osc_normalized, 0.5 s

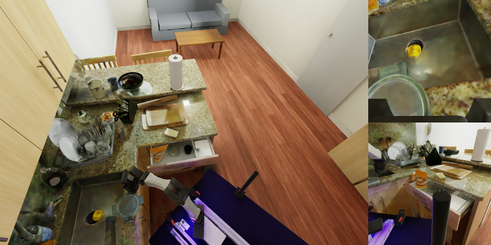R 490 -130 188, 73 27 -63, 17 -96 -21, 39. Camera 81 210 1426, 6 -62 -78, -100 -9 0

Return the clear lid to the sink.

[0.027, 0.034, -0.024, 0.003, 0.009, 0.018, 0.05]
